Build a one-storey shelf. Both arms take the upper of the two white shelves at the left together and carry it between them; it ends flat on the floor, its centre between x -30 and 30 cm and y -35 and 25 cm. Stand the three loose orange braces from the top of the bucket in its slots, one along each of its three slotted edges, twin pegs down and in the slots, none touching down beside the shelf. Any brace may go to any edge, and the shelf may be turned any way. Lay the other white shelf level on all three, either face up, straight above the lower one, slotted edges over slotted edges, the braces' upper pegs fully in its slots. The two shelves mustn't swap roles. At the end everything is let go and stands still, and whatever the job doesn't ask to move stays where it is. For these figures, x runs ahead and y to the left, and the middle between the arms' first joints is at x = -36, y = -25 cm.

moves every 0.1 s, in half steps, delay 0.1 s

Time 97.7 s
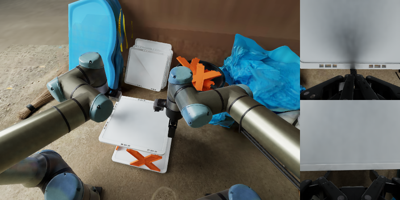C548 R529666351500600500524500597087 L452663369499600501476500403000

R504510498 L514510498
R504508498 L514508500
R504508498 L514508498
R502506500 L512506499
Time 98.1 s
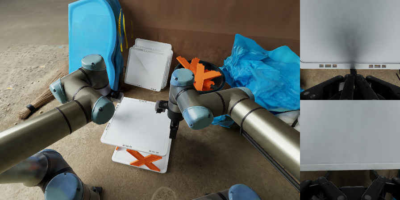C548 R531667351500600500524500597087 L454664369499600501476500403000

R502506500 L512506497
R500504500 L510504499
R500504500 L512504499
R500504500 L510504499
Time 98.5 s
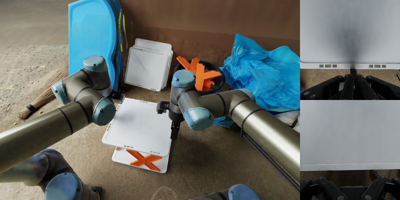C548 R532668351500600500524500597087 L455665369499600501476500403000

R500504500 L510504499
R500504500 L510504499
R498504500 L510504499
R500504500 L510504499
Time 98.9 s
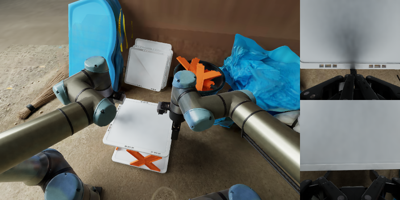C548 R532669351500600500524500597087 L455666369499600501476500403000

R500504500 L510504499
L510504499
R498504500 L508504499
R498504500 L508504499
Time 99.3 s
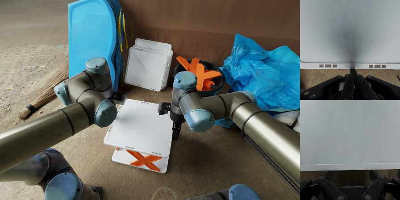C548 R533670351500600500524500597087 L456667369499600501476500403000

R500504500 L510502499
L510502499
L508500499
L506500499
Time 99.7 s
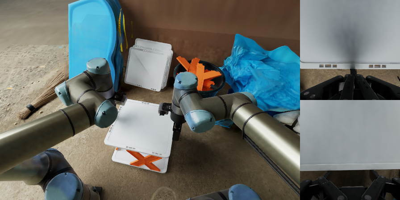C548 R534671351500600500524500597087 L457667369499600501476500403000

R496500500 L506500499
R496500500 L506500499
R496500500 L506498501
R496500502 L506498501
R496500502 L506498501
R496500502 L506498501
R496502500 L506500501
R496504500498500502500 L506502501498500498500
R496506500 L506502501
R494506501 L506504499
R494504501 L506502501
R494506501 L506504501
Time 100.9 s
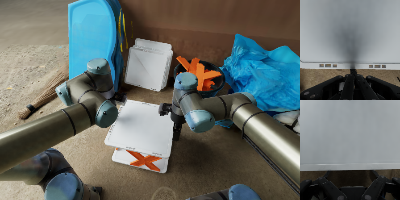C548 R534672350500600499524501597087 L457668369499600500477500403000

R494506501 L506504501
R494506501 L506506499
R494504501 L506506499
R494504499 L506506499
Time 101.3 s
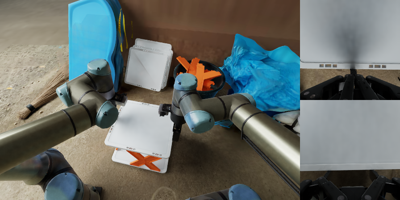C548 R534673351500600499524501597087 L457669369499600500477500403000

R494506499 L506504499
R494504499 L506502499
R496504502 L506502499
R496504502 L506504501
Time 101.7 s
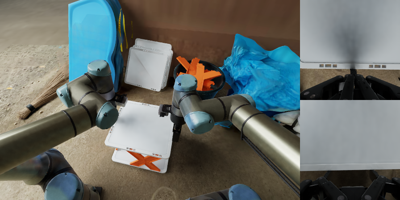C548 R534673350500600499524501597087 L457670369499600500477500403000

R496506502 L504504500
R494506499 L504504500
R494506499 L504504498
R496504500 L504504498
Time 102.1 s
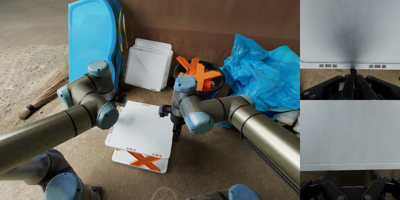C548 R534674350500600499524501597087 L457671369499600500477500403000

R496502500 L504502498
R496500502 L506500501
R496500500 L506500501
R496500500 L506500501
R496500500 L504498498
R496500500 L504498498
R496500500 L504498498
R496500500 L504500498
R496500500 L504500498
R498500500 L502500500
R502500498 L498500502
R508496497 L492496503
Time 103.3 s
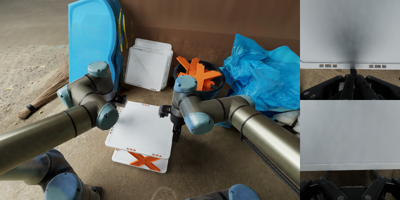C548 R534674350500600499524501597087 L457671369499600500477500403000

R513494495 L487492505
R519474494 L481472504500500500540
R521458494 L479454506500500500540
R527428495 L475426507500500500540
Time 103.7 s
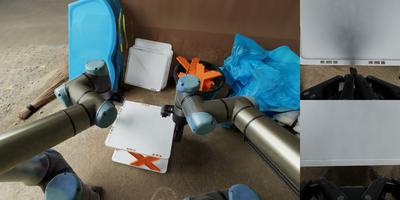C548 R537670349500600499524501597087 L454667369500600500477500403014

R527412495 L473412509500502500540
R525404497 L477404507500502500540
R518410498 L479410506500500500540
R510448499 L490446503500500500533
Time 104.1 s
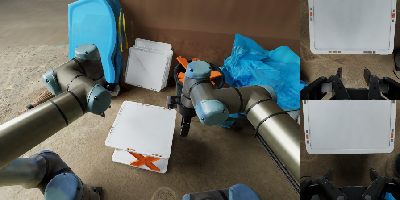C548 R541655349499600499524501597087 L450651370499600500477500403067

R504476498 L494476501500500500520
L500500500500502500507
hold
hold
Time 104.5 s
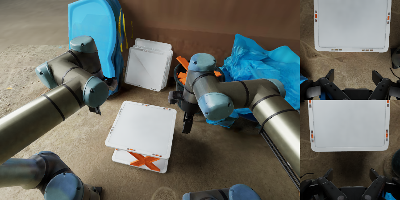C548 R541652349499600499524501597087 L449648371500600500477500403087

hold
R496512502 L504512498500500500460
R492522503 L508522497500500500460
R486532502 L510532497500500500460
R486530500 L510532497500500500460
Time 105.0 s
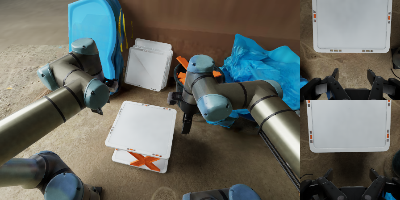C548 R540655349499600499524501597087 L450651370500600500476500403053

R486530500 L510532497500500500460
R490524501 L508524497500500500460
R490526501 L508524497500498500468
R490528503 L510526497500498500484
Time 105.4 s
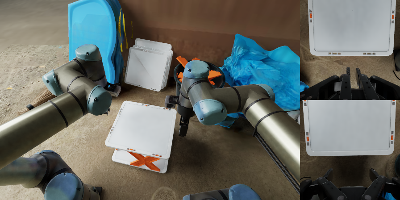C548 R539659349499600499524501597087 L452656370500600500476500403007

R488532503 L512532497500498500493
R488530503 L510532497
R490528501 L508528499
R492526501 L508526499
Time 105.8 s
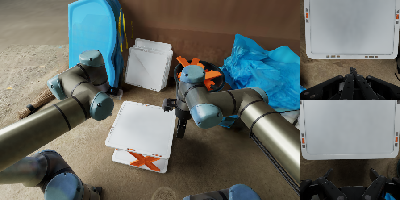C548 R537665350500600499524501597087 L454661369500600500476500403000

R492524501 L506522499
R494522501 L504522498
R494520501 L504520498
R496516500 L504516498
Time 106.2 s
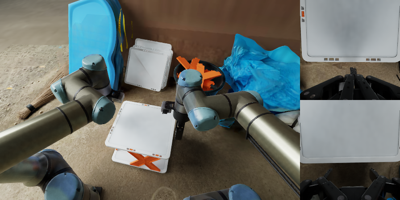C548 R536668350500600499524501597087 L455665369500600500476500403000

R496514500 L504514498
R496514500 L502514500
R496514500 L502514500
R496514500 L500514500
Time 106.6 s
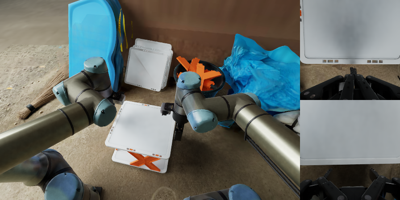C548 R535671350500600499524501597087 L455667369500600500476500403000

R498508500 L500508500
R498508500 L500508500
R498508500 L502508500
R498510500 L502510500
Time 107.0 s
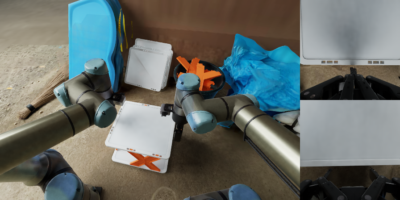C548 R535672350500600499524501597087 L455669369500600500476500403000

R498510500 L502508498
R498508500 L500508498
R498506500 L500506500
R496504500 L500504500
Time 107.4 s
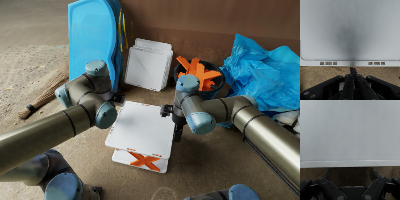C548 R535673350500600499524501597087 L456670369500600500476500403000

R496506500 L502504500
R496506500 L502506500
R498508500 L502506500
R496504500 L502504498
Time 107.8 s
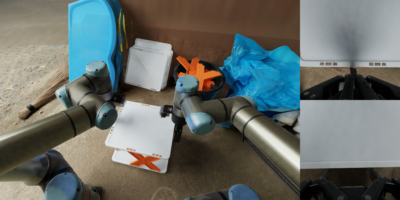C548 R535674350500600499524501597087 L456671369500600500476500403000

R494504499 L504502498
R494502501 L506502499
R494500503 L504502498
R494500503 L506502499
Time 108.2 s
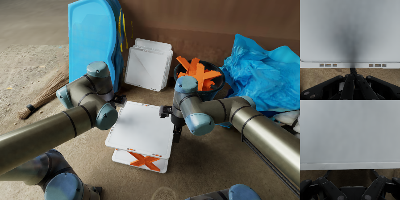C548 R534675350500600499524501597087 L457671369500600500476500403000

R492498501 L504502498
R494500501 L506500499
R494498501 L504500498
R496500502 L504500498
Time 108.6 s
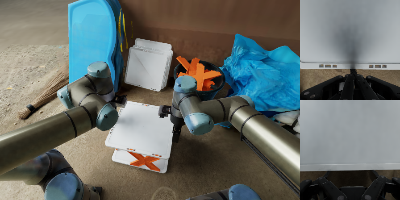C548 R534675350500600499524501597087 L457671369499600501476500403000

R494498501 L504500498
R494498501 L504500498
R494498501 L504500498
R494500501 L504500498
R496500502 L504500498
R496500502 L504500498
R496498502 L504498498
R494496501 L504496498
R494494501 L504494498
R496492502 L506492499
R496490502 L506490501
R496488502 L506488501
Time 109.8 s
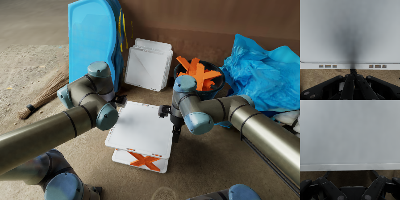C548 R533674350500600499524501597087 L457671368499600500476500403000

R496486502 L506486501
R496486504 L506484499
R496484504 L506484499
R496484504 L504484498
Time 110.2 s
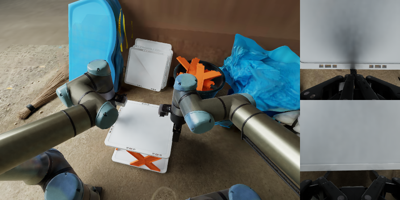C548 R533672350500600499524501597087 L457669368499600500476500403000

R492476503 L502478500
R490470503 L500470500
R467452504 L478452502
R449440506 L459440503
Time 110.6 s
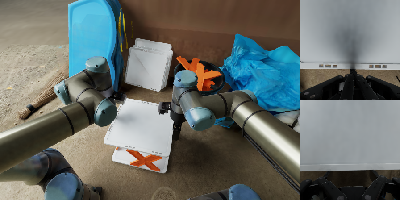C548 R532667350500600499524501597087 L455664369499600500477500403000

R429436508 L439438505
R423444507 L435444507
R439464505 L451462505
R461480504 L472476503
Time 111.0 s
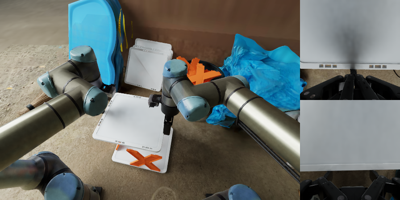C548 R520657352500600499524501597087 L444654370499600500477500403000

R480492502 L490490499
R482490502 L492490499
R484492502 L494492499
R484492502 L494492501
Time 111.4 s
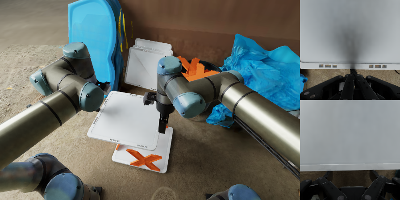C548 R518656352500600499524501597087 L441653370499600500477500403000

R484494502 L494494499
R486492502 L496492500
R488494503 L498494500
R488494503 L498494500
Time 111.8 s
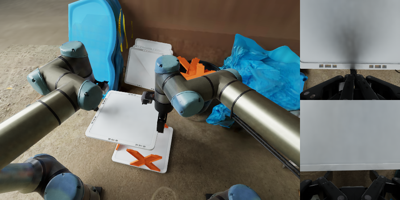C548 R517655352500600499524501597087 L440652370499600500477500403000

R488494501 L498494500
R488494501 L498494500
R488494501 L498494500
R488496501 L500496500
